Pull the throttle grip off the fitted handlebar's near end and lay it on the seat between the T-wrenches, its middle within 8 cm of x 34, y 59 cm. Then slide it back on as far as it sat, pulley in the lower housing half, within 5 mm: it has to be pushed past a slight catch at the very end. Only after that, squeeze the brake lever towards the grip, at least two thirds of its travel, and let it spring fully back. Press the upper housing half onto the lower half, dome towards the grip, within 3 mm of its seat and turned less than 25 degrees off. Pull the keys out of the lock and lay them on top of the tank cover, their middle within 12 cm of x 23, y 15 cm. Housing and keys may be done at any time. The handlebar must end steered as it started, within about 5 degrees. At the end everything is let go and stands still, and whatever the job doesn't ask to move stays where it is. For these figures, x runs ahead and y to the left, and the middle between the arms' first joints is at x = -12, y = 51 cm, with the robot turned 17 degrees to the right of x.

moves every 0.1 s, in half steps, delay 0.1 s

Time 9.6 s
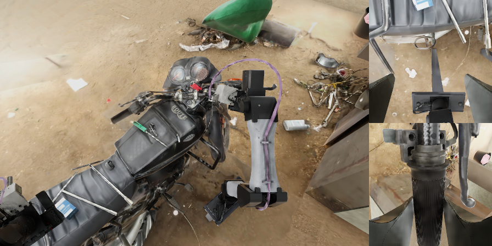C559 R564657369512574566523433571036 L397667261471588538578498563087

R528490482
R533488478499506494500
R547486471498508492500
R559480464498512492500
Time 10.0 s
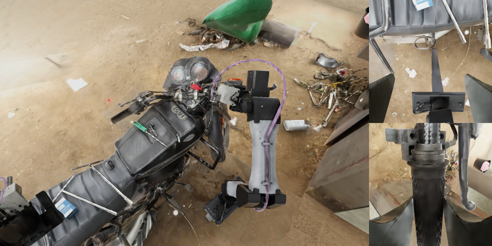C559 R564657369506574567523434571036 L397667261471588538578498563087

R570478457498514489500
R578474453499518483500
R572474454499514483500
R562476459497508486500
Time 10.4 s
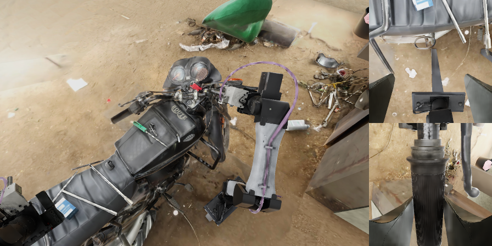C559 R571655365507574567525434571035 L397667261471588538578498563087

R555476462498506489500
R553478465498506492500
R547478468500504493500
R547480468499504494500
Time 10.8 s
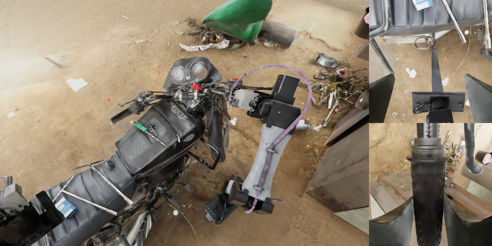C559 R579653359511574567525433570035 L397667261471588538578498563087

R543480470
R542480472
R540482475499498494500
R535482479499498494500
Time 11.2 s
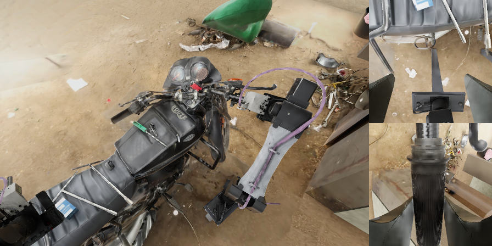C559 R586651355512574566527433569035 L397667261471588538578498563087

R528482482499498494500
R518484490500498493500
R511480498503494495500
R509478497505494496500
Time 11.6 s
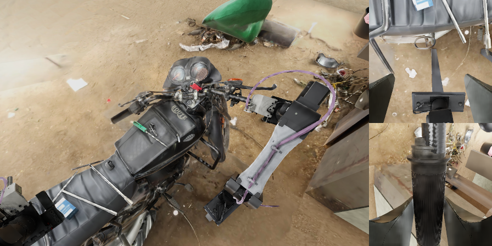C559 R591651351514576564527435571035 L397667261471588538578498563087

R512478496505496496500
R509478497504496498500
R509480497504496498500
R507480500504496498500
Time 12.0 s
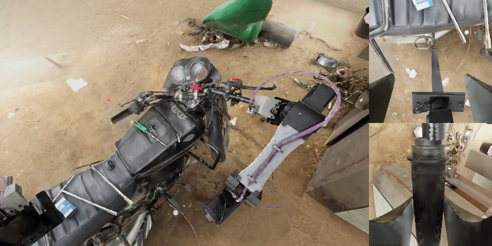C559 R593650350514575564527435571035 L397667261471588538578498563087

R502482501504496498500
R498484503504496498500
R498484503
R499484502
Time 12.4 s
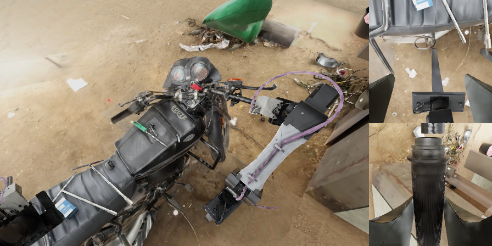C559 R594650350513575564526435571035 L397667261471588538578498563087

R499484502
R499484502
R499486502
R499486502
R499488502
R499490502
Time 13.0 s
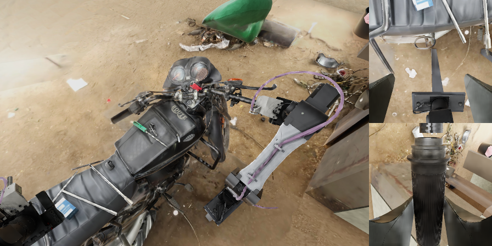C559 R594649350513575565526434571035 L397667261471588538578498563087

R499490502
R499492502
R499492502
R499492502
R499492502
R499490502
R499492502
R499496502
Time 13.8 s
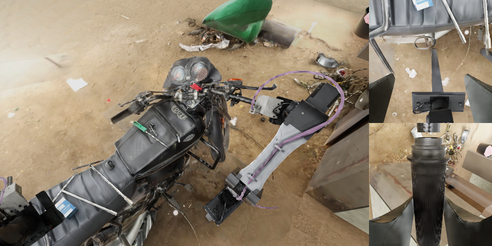C559 R594648350513574565525434570035 L397667261471588538578498563087

hold
hold
R475496484503498499490
R450494468503496499490
R435494456504496500490
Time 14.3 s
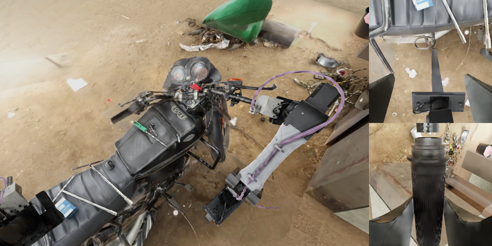C559 R593648349513574566525433570035 L397667261471588538578498563087

R422498462
R414506475502496504490
R416514479499500509490
R424520485497510512490
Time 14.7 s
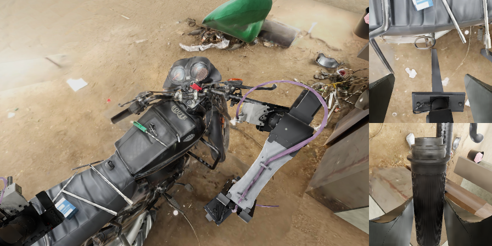C559 R579645344510571570519430569035 L397667261471588538578498563087

R429522492496516514490
R435522498496524514490
R469520497496530509490
R476518497496536509490
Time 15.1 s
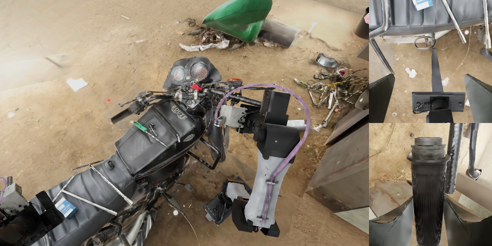C559 R561647345500573569516432572035 L397667261471588538578498563087

R465516499497534508490
R447518504497530508490
R472514503498532506490
R472510503503534507490
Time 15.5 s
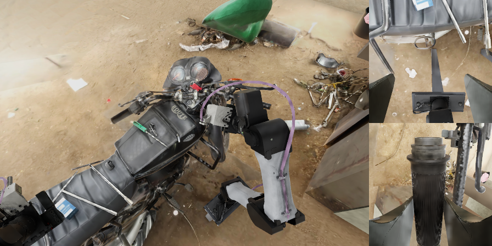C559 R550650345498575566521436574035 L397667261471588538578498563087

R459510497505528510490
R441512495506522513490
R462508500505524510490
R462514497503522509490
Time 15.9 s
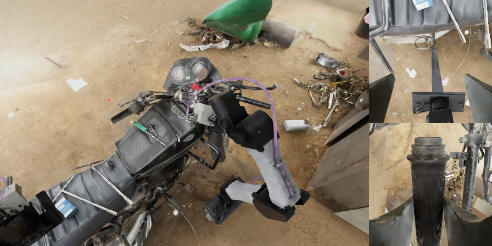C559 R539652345497576565527438574035 L397667261471588538578498563087

R452516490502518511490
R438522486503514514490
R457518494502516511490
R457524489499516509490
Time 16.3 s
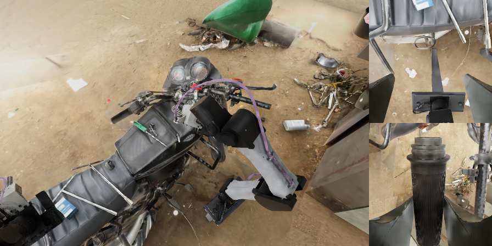C559 R529655342493577563531441575035 L397667261471588538578498563087

R448528485497514508490
R434536481495512508490
R454530487496514507490
R454530487496514507490
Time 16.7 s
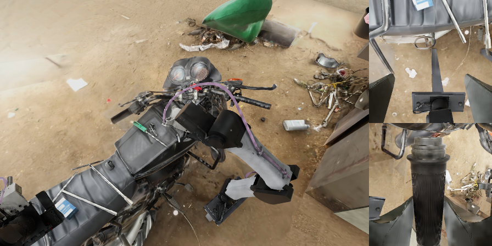C559 R519659339489579560535447577035 L397667261471588538578498563087

R447530483496514507490
R431536477493512507490
R448530485497512505490
R446528484496510509490
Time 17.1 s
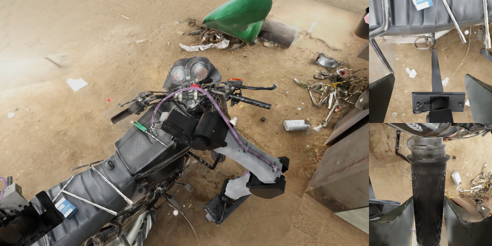C559 R509663336488582556538452579035 L397667261471588538578498563087

R439528480495508511490
R425536476494506510490
R443534482494508506490
R444532480495508508490
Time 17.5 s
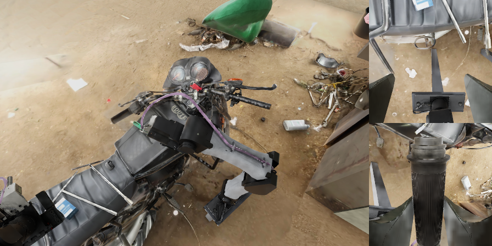C559 R499667332484584552541457581035 L397667261471588538578498563087

R439532477495506511490
R427536472494504513490
R447534478494506506490
R447538478494506506490
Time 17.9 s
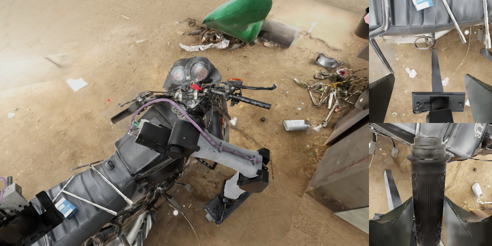C559 R488671329477584549544464582035 L397667261471588538578498563087

R438538474495506508490
R427542470494504510490
R449538476494504506490
R447538478494504506490
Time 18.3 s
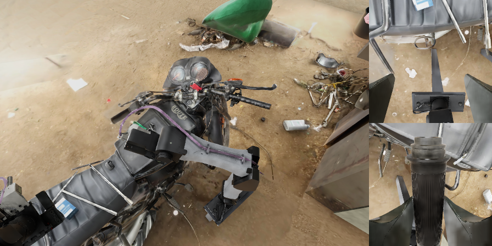C559 R477675325472585545546470584035 L397667261471588538578498563087

R442538475493504507490
R428544471492502509490
R447538475494504506490
R448534474494504506490
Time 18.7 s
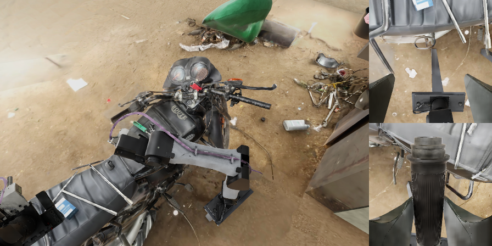C559 R467680322467585541546476585035 L397667261471588538578498563087

R439534473494504510490
R425538469492504512490
R444530473493504507490
R444526473494504510490
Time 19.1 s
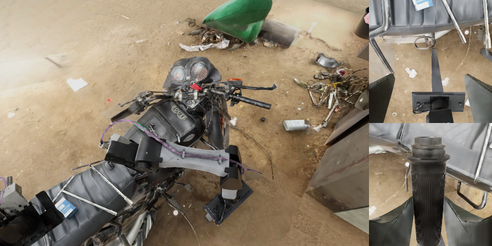C559 R457686318464585538547482586035 L397667261471588538578498563087

R429518473495504516490
R418520469494502517490
R439520473494502513490
R439522473492502512490
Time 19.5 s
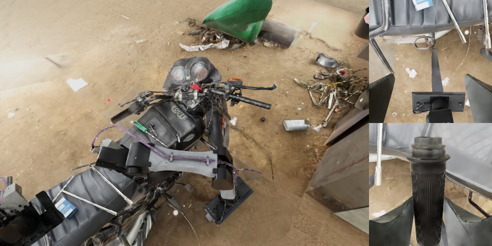C559 R447691314459584534547488587035 L397667261471588538578498563087

R433518471493504515490
R419524467492502516490
R438522470492502512490
R440526471494504510490
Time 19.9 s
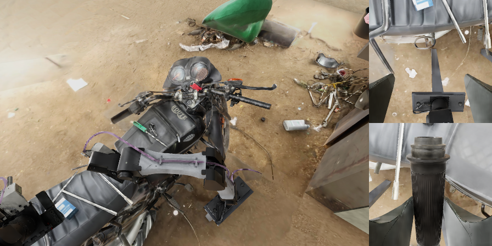C559 R436696311453583530547495588035 L397667261471588538578498563087

R433524471492504512490
R421530468493504515490
R445526472494502510490
R448534474494504506490
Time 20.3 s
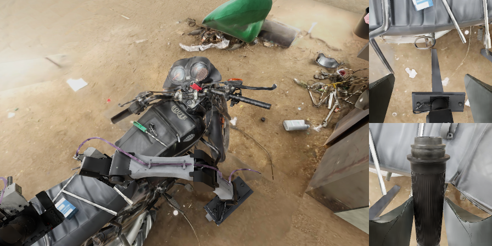C559 R426702308449582526547500588035 L397667261471588538578498563087

R442536475495504508490
R434544474495504508490
R442560472495504504490
R442566475494504501490
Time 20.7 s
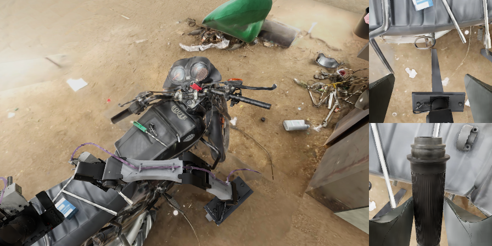C559 R418709305448582524547504588035 L397667261471588538578498563087

R449558476
R449558479497504501490
R447558478
R452554479499504502490
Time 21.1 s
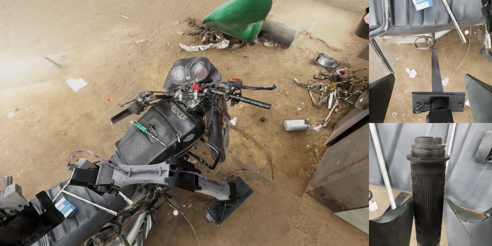C559 R411721303450584522547505588035 L397667261471588538578498563087

R463556481497504501490
R468550484
R471540486499504502490
R477532488
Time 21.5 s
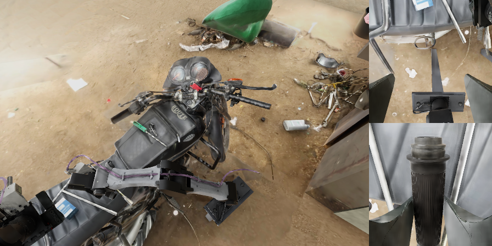C559 R406731302451585521547505588035 L397667261471588538578498563087

R483528489499504502490
R488518490
R488516490
R489516491499504502490
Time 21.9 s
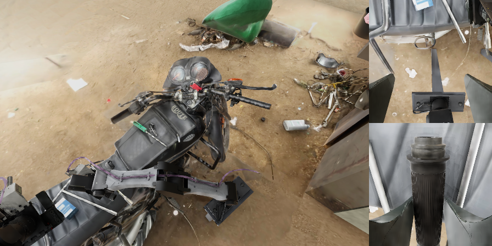C559 R405735302452585520547505588035 L397667261471588538578498563087

R489518491
R490522494
R492524495
R490522494
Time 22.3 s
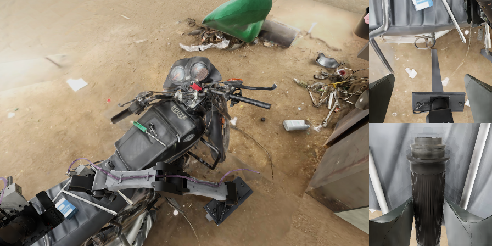C559 R404737301452586520547505588035 L397667261471588538578498563087

R493524496
R499524494
R499524494
R499524494
R499524494
R499524494
R500524496
R499524494
R500524496
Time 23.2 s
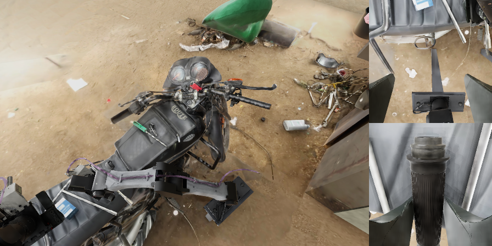C559 R403737301451585520547506588035 L397667261471588538578498563087

R503524495500504496490
R503524495500504496490
R500524496
R500524496
R500524496
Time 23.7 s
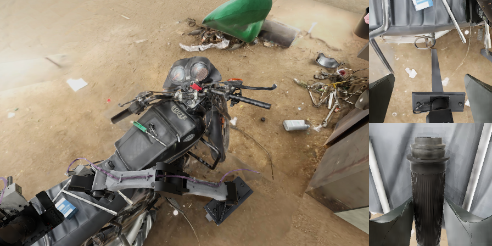C559 R403737301451585520547506588035 L397667261471588538578498563087

R502524497
R500524496
R502524497
R500524496
R502524494
R502524494
R500524496
R500524496
R502524494
R502524494
R502524494
R502524497
R501514498499504497515
R500502500499504497515
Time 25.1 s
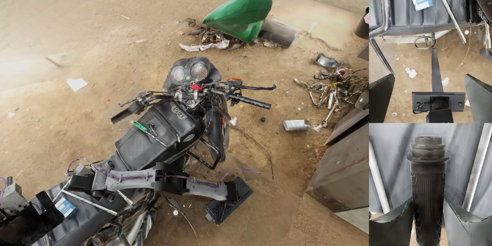C559 R403737301451585520547506588036 L397667261471588538578498563087

R500502500499504497512
R497508501
R507508497
R512504496500504496500
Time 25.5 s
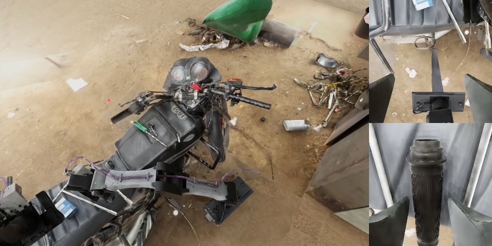C559 R402735301450585519546507588049 L397667261471588538578498563087

R519494493500504496500
R523482494502506497500
R533462490
R540440485
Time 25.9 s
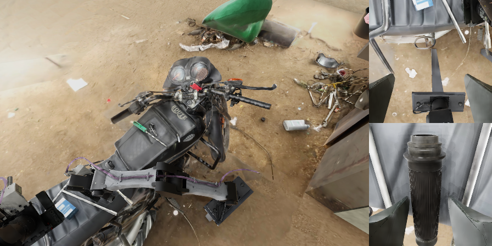C559 R404736301453586519546506588049 L397667261471588538578498563087

R528436487502506504500
R514444490503504507500
R510468492502504504500
R512486493
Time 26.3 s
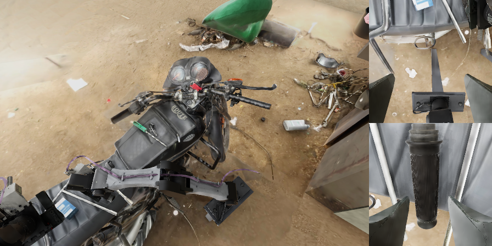C559 R407729300452586518547507588049 L397667261471588538578498563087

R512488493
R513488494
R513488494
R513488494
R512486493
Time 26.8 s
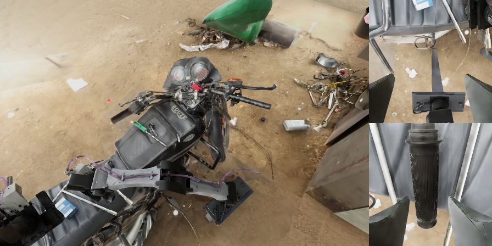C559 R407729300453586518547507588049 L397667261471588538578498563087

R512486493
R507482493
R506482494
R505480496
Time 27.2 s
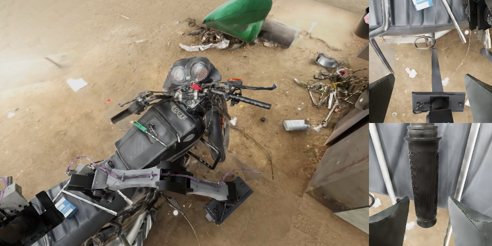C559 R408730300453587518547507588049 L397667261471588538578498563087

R505480496503504502500
R505480496503504502500
R505480496504504505500
R502480497504504505500
R502480497504504505500
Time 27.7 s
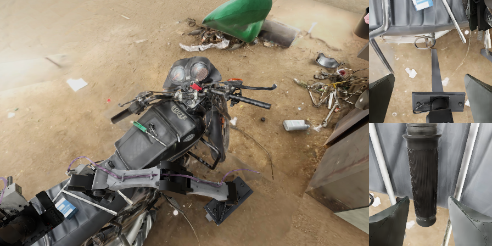C559 R408730300454587518547506588049 L397667261471588538578498563087

R499478497504504505500
R499478497504504505500
R499478497504504505500
R499478497504504505500
R499478497504504505500
R499480497
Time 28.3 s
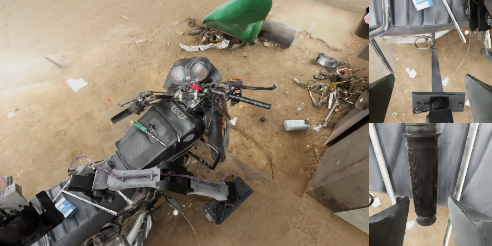C559 R408730299454587519548506588049 L397667261471588538578498563087

R500486500
R502496501
R503502502
R503504502
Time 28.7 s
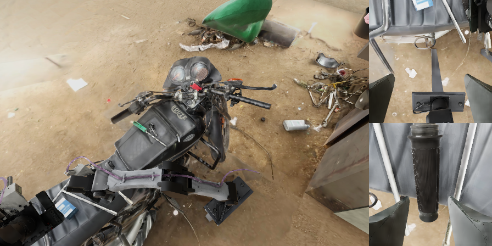C559 R408727299452585520548506587049 L397667261471588538578498563087

R503504502
hold
R493514503
R485524505
R478536508502498501500
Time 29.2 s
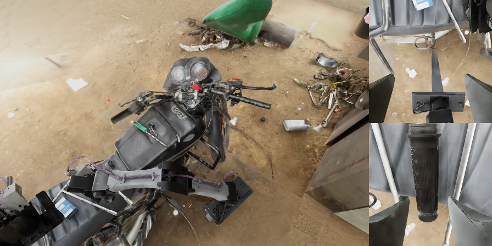C559 R408728299452586521548506587049 L397667261471588538578498563087

R472548510
R474562512
R474574514504498493500
R480570513503498492500
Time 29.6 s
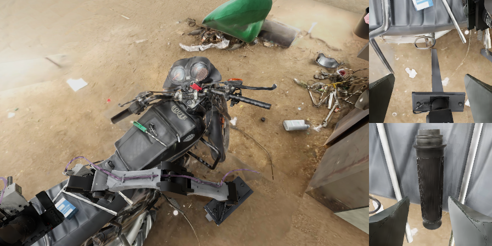C559 R405728299449584521548508587049 L397667261471588538578498563087

R480564516504496493500
R480556516503496495500
R480556516503496495500
R484556514503496495500
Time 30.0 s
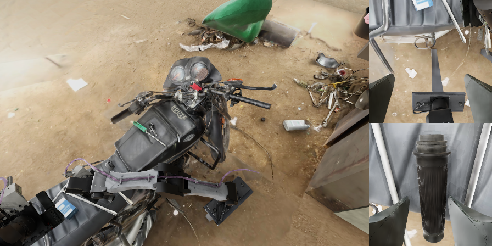C559 R403732299450584521548507588049 L397667261471588538578498563087

R488554511504496493500
R492548512503496492500
R495536511502498494500
R498524511503498492500
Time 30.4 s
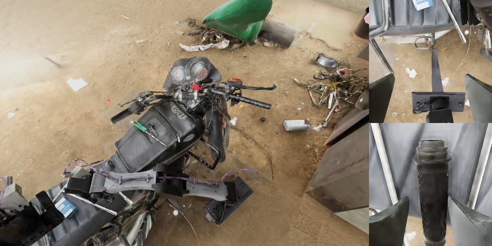C559 R401733299449583521547507588049 L397667261471588538578498563087

R499526509503498492500
R495528511502498494500
R497540512502498494500
R498540511503498492500
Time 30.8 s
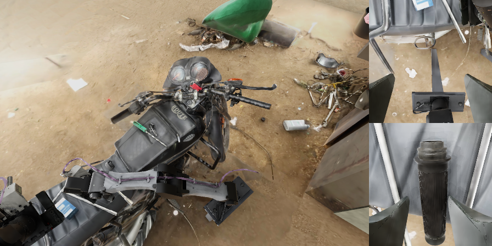C559 R401731299449583521547507588049 L397667261471588538578498563087

R499542509501498491500
R498540511502498494500
R497544512503498492500
R500546512501498491500
R500546512501498491500
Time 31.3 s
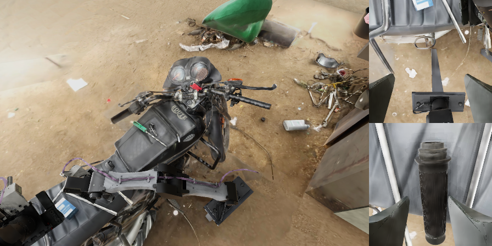C559 R401731299449583521547507588049 L397667261471588538578498563087

R500546512501498491500
R501546510501498491500
R499546509501498491500
R501542506501496491500
R500534507502496494500
R498530506502496494500
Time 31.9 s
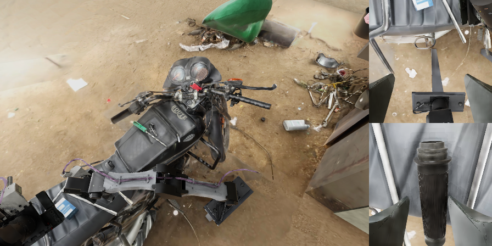C559 R401733300450584521547506588049 L397667261471588538578498563087

R500530507502498494500
R498530506
R501532506502498494500
R501532506502498494500
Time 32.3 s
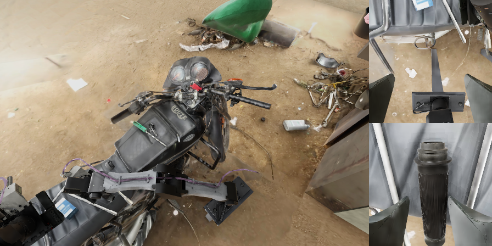C559 R401732300450584521547506588049 L397667261471588538578498563087

R500534507502498494500
R500534507502498494500
R501534506502498494500
R501534506502498494500
R500534507502498494500
R502534508502498494500
R500534507502498494500
R501534506502498494500
R501534506502498494500
R500534507502498494500
R502534508502498494500
R500534507502498494500
R501534506502498494500
R501534506502498494500
R500534507502498494500
R502534508502498494500
R500534507502498494500
R501534506502498494500
R501534506502498494500
R500534507502498494500
R502534508502498494500
R500534507502498494500
R501534506502498494500
R501534506502498494500
R501534506502498494500
R500534507502498494500
R502534508502498494500
R501530506
R501524506
R500524504
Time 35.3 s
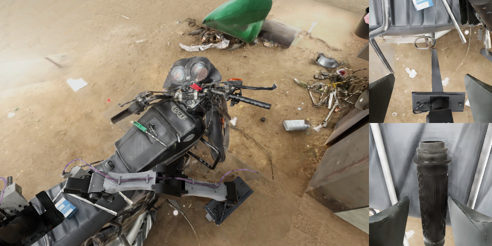C559 R401734300450584521547505588049 L397667261471588538578498563087

R500524504
R500524504
R501524506
R500524504
R500520504
R500518504
R498514506
